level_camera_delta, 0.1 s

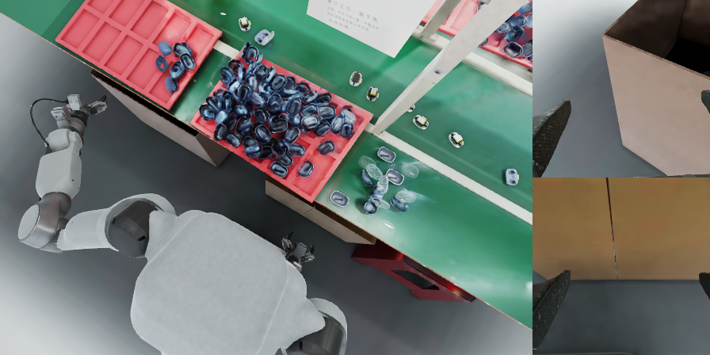R 157 1353 -19, 37 71 60, 85 0 -52, 100. L -695 1163 540, -7 59 81, 100 0 9, 97. Camera 1765, 0 98 18, 100 0 0

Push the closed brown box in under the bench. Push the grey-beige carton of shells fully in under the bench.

R500500500 L501474486500501500503
